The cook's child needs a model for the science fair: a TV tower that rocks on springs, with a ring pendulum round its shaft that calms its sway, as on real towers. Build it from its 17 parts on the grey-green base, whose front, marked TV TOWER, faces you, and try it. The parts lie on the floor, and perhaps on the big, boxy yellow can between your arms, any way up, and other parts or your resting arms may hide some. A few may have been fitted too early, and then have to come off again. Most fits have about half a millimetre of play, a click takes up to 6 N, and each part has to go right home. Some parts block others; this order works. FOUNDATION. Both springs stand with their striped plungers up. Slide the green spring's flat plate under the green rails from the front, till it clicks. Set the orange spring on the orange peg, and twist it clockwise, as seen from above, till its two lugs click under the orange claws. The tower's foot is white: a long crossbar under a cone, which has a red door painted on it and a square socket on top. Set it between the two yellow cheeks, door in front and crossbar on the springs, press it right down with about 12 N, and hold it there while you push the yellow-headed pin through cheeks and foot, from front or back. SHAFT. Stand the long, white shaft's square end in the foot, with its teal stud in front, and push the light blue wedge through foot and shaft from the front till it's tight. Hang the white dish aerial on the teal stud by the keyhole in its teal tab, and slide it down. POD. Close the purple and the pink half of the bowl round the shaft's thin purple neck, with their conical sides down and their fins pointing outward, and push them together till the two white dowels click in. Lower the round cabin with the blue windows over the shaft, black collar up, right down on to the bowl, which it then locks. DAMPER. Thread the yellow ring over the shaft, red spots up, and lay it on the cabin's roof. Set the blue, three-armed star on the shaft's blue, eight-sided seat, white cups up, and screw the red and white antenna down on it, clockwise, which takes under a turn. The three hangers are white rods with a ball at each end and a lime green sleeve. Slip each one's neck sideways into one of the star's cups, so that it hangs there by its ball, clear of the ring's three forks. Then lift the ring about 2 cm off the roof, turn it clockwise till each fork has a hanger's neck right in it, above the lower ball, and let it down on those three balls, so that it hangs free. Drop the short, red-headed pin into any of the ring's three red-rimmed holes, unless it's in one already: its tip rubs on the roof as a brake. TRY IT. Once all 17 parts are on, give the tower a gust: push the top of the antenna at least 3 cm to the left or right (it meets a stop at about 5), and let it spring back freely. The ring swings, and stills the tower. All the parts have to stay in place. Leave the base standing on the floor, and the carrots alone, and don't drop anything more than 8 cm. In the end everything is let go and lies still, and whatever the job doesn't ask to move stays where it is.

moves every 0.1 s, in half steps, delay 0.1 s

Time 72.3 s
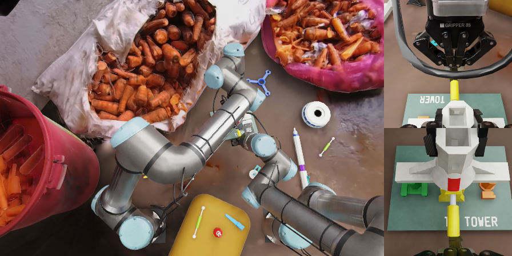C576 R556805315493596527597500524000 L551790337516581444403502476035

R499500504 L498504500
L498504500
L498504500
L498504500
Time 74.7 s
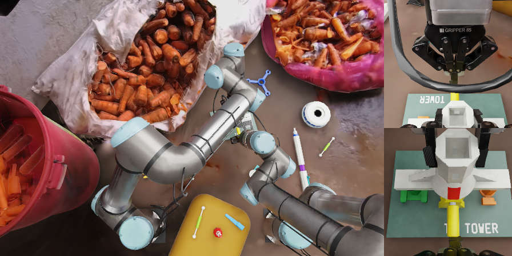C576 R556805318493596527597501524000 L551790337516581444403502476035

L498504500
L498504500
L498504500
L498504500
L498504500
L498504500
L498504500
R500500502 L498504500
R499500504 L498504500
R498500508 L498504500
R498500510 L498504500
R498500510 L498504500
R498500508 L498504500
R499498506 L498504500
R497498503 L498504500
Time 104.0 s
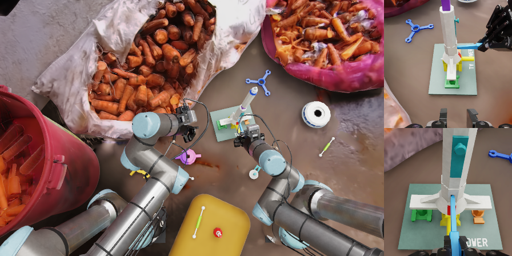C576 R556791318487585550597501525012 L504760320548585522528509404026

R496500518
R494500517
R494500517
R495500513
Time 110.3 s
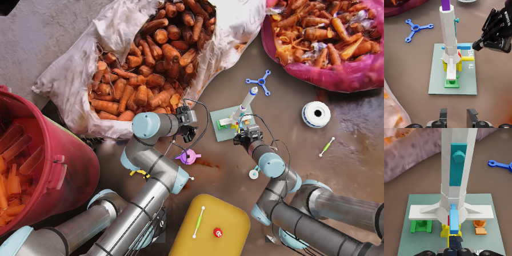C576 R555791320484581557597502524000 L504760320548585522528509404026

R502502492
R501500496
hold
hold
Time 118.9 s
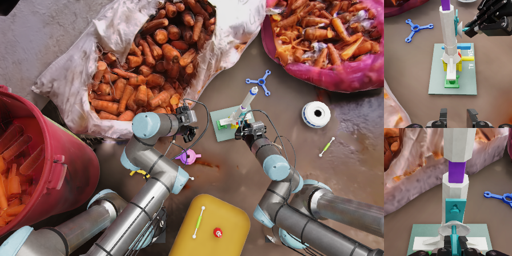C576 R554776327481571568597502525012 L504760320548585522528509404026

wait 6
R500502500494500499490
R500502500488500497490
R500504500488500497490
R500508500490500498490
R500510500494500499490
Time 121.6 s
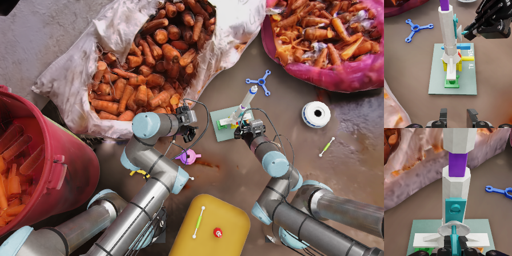C576 R554778327482574564597503524012 L504760320548585522528509404026

R500502500498500498514
R500502500498500498514
R500502500500500500514
R506478483500500500511 L485526484498502500500
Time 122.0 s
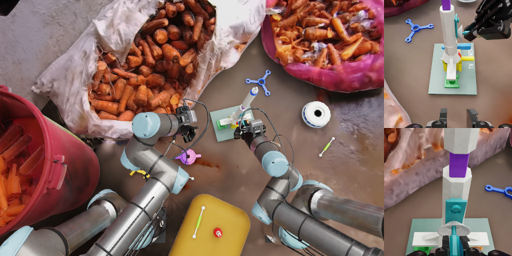C576 R554779327482575564597502524026 L504760320548585522528509404026

R510454463 L470552471498506500500
R527428445500478500500 L445596445494512499500
R540406433500456498500 L425628424494518501500
R555400437499422496500 L410654408492522500500
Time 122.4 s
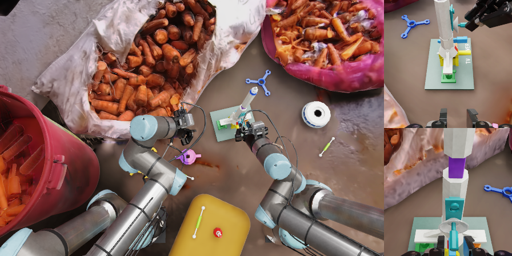C576 R556773322480575563596502528026 L500767316548585519525508404026

R566396443499394496500 L400670398489524502500
R573396449499374494500 L397676395489524502500
R574398453499364496500 L395678392487524501500
R561412465502386498500 L420634418492518500500
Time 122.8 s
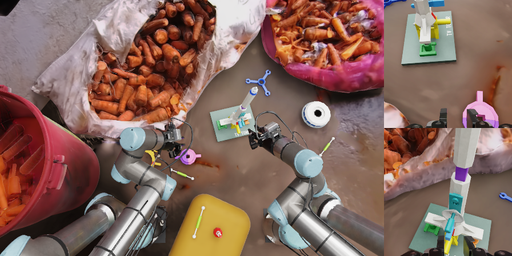C576 R563764316460578548577500564026 L488788304549586511515504401026

R565410465502380500500 L435610432492516500500
R571406465500372500500 L447590443494512499500
R567412468500384502500 L464562461496508499500
R562420471500394502500 L476542472498506500500
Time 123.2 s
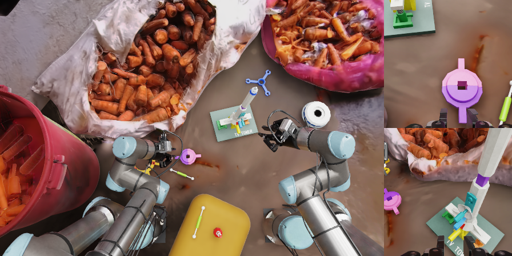C576 R570755312445580525541500591026 L480801296550587505509501400026

R548436478500420502500 L485524484
R534452485501444504500 L494512492
R521470490501468504500 L497506495
R511482496502484502500
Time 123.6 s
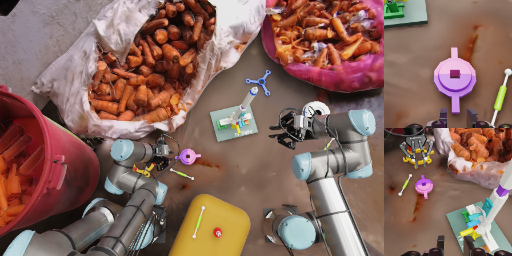C576 R575748309439579506510500599026 L478804295550587504508500400026

R506490499502492502500
R502494500
R502496500
hold
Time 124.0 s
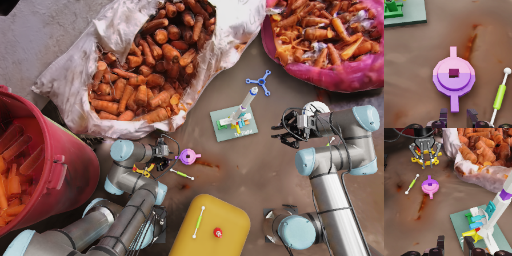C576 R576747309438579504507500600026 L478804294550587504507500400026

hold
hold
hold
hold
hold
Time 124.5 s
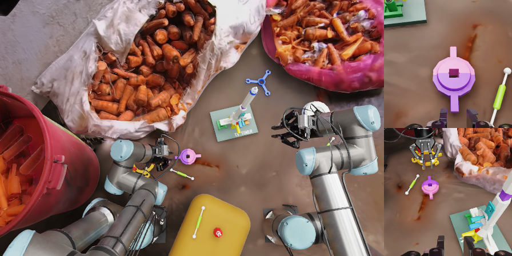C576 R576747309438579504507500600026 L478804294550587504507500400026

hold
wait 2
L512520503
L522540503
L530556503
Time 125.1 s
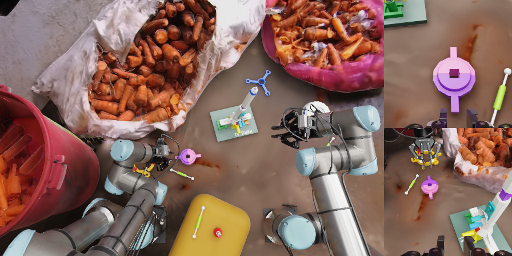C576 R576747309438579504507500600026 L479805295550587504508501400026

L536568502
L534564502
L531560501
L521542499
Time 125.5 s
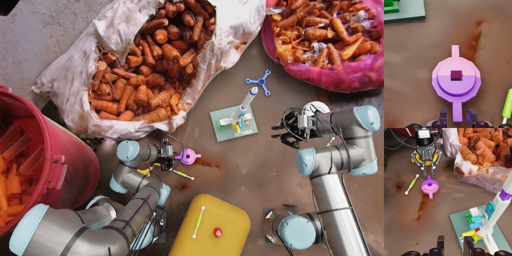C576 R576747309438579504507500600026 L483812295550587504508501400026

L513528499
L507516497500500500475
L502510498500500500475
L500506498500500500475
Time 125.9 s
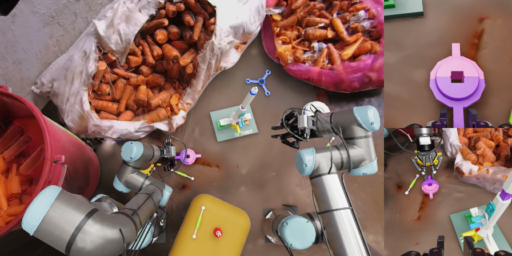C576 R576747309438579504507500600026 L485816295550586504508501400026

hold
L500502498500500500485
L498502498498500500488
L498502498498500500488
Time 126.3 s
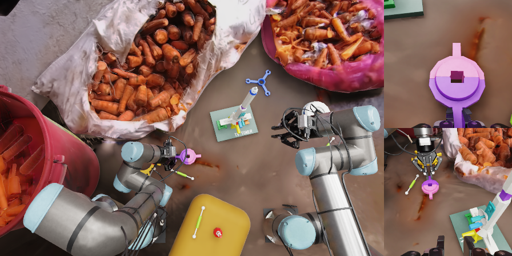C576 R576747309438579504507500600026 L485816295550586505508501400013

L498502498498500500488
L498472498
L500440498
L521410505
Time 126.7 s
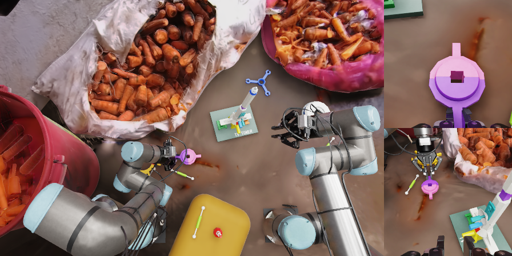C576 R576747309438579504507500600026 L485815295550586504508500400013

L542386514500502500490
L581374522500506500490
L614366532500508500490
L641362538500510500490
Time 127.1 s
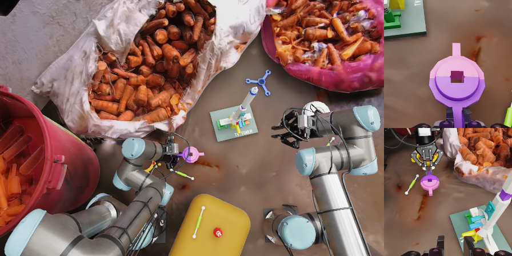C576 R576747309438579504507500600026 L491802297550586503506500400013

L659358542500512500490
L668356544500512500490
L672356545500512500490
L675356543500512500490
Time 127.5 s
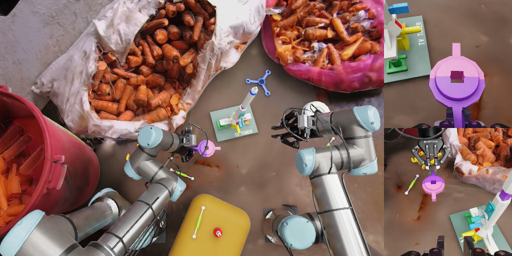C576 R576747309438579504507500600026 L510785302550586501501500400013

L675356543500512500490
L673358543500512500490
L668362544500512498490
L645380537500510498490
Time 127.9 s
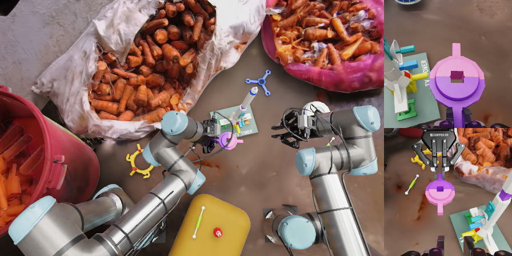C576 R576747309438579504507500600026 L531768308550586498496500400013

L622400532500508500490
L582430520
L550456513
L527476506
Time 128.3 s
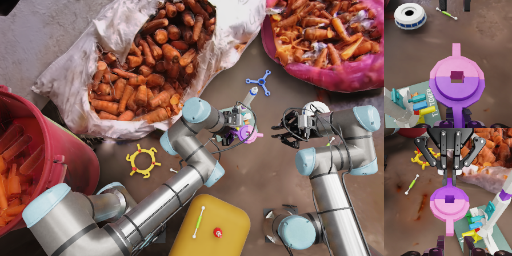C576 R576747309438579504507500600026 L544757312550586497493500400013

L512488503
L506492501
L502496500
hold
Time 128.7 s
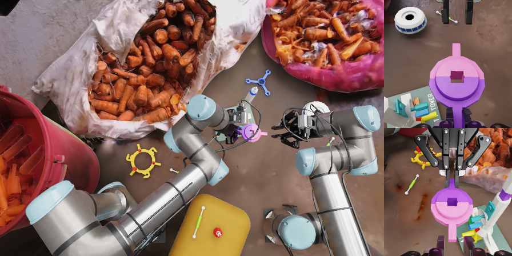C576 R576747309438579504507500600026 L546756312550586496493500400013

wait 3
R487518501498502500500
R475536503
R465548502498504502500
R458558503
